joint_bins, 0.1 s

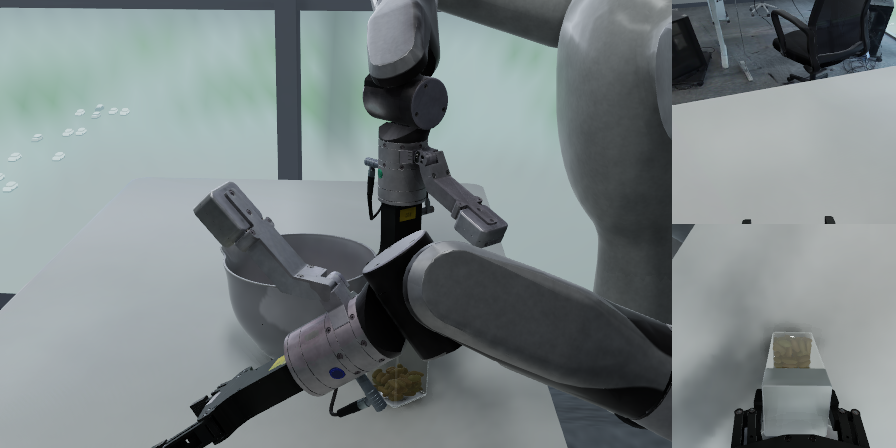R joints 104 14 -113 -109 30 44 57, 281 9 121, 0 1 -100, 73 68 0, 57. L joints 5 25 -20 -115 -6 57 -37, 464 348 148, 79 -20 -59, -24 -97 0, 69. Camera 288 1036 568, 7 -95 -32, -100 -7 0

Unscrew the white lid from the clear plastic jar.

130 129 130 127 129 128 130 62 128 128 128 128 128 128 128 255
